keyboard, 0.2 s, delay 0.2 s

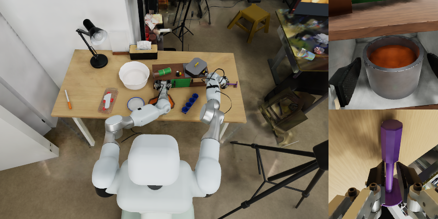R 524 1224 939, 61 67 42, 7 -58 81, 18. L 6 1195 945, -2 27 96, 100 -1 3, 78. Camera 1243, 1 87 50, 100 -2 0

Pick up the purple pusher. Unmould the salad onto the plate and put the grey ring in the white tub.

R> x18 L> f1 x27
